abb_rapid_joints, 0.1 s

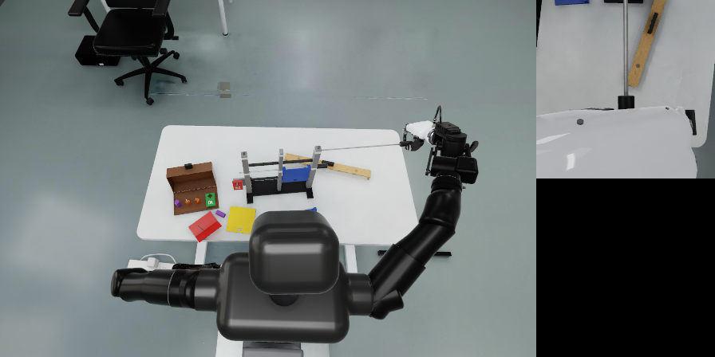R joints 112 -43 -63 34 -49 24 30, 538 -455 298, 0 33 -94, 99 11 4, 17, tips -54 118 196, -56 174 188, -64 128 153, -84 130 144, -104 131 134. L joints -7 43 -9 -112 28 9 -1, 126 36 46, 14 -97 21, 49 -11 -86, 32, tips 38 125 192, 44 183 195, 56 130 159, 76 134 150, 96 137 141. Camera -93 30 1190, 47 2 -88, 3 -100 -1
T_ROB_R: MoveAbsJ [111.7,-43.4,-63.2,33.9,-49.1,24.5,30.3], vmax, fine, tool0;
T_ROB_R: g_MoveTo 17.5;
T_ROB_R: Set_thumb [-54.0,118.4,195.9];
T_ROB_R: Set_index [-55.9,173.7,187.6];
T_ROB_R: Set_middle [-63.5,128.3,152.6];
T_ROB_R: Set_ring [-84.0,130.5,144.3];
T_ROB_R: Set_little [-103.5,130.9,133.9];
T_ROB_L: MoveAbsJ [-6.9,43.1,-8.6,-112.0,28.2,9.3,-0.7], vmax, fine, tool0;
T_ROB_L: g_MoveTo 31.7;
T_ROB_L: Set_thumb [38.5,124.7,192.1];
T_ROB_L: Set_index [43.7,183.4,194.6];
T_ROB_L: Set_middle [55.6,130.4,159.0];
T_ROB_L: Set_ring [75.7,134.3,150.0];
T_ROB_L: Set_little [95.6,137.5,141.0];

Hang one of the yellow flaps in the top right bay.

T_ROB_R: g_MoveTo 0.0;
T_ROB_R: Set_thumb [-53.8,117.9,196.0];
T_ROB_R: Set_index [-55.9,173.4,187.7];
T_ROB_L: MoveAbsJ [-6.2,42.5,-9.7,-111.2,26.9,9.4,-0.5], vmax, fine, tool0;
T_ROB_L: g_MoveTo 37.0;
T_ROB_L: Set_thumb [38.5,125.1,192.1];
T_ROB_L: Set_index [43.7,183.2,194.6];
